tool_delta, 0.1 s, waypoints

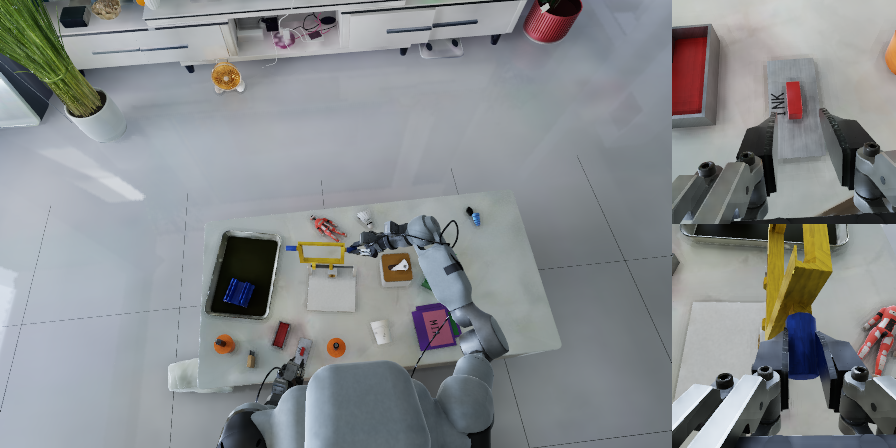R 46 1245 470, -70 71 7, 5 -5 100, 19. L -144 1415 111, 18 76 62, 96 -1 -27, 27. Camera 1474, -1 91 42, 100 1 0

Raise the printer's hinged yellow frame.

R500502499500500500516 L508510494500499500507
